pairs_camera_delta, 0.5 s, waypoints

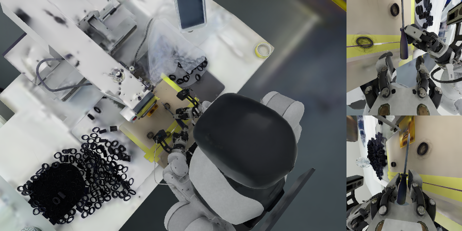R 15 0 1252, -80 14 59, 50 -39 77, 21. L 44 75 1215, 14 -65 75, 50 -60 -62, 59. Camera 1313, 0 -16 -99

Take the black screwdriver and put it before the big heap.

R: position x=+0 y=+0 z=+0 rotation rx=+0.0 ry=+0.0 rz=+0.0 grip=-21 | L: position x=+2 y=-20 z=+20 rotation rx=+0.0 ry=+0.0 rz=+0.1 grip=-4
